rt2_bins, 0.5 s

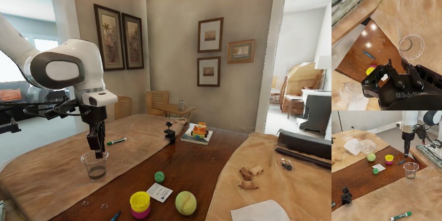R 356 63 158, 1 -2 -100, 51 86 -1, 38. Camera 204 -449 435, 63 73 -27, 75 -66 -1

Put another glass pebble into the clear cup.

0 119 92 89 127 128 127 136
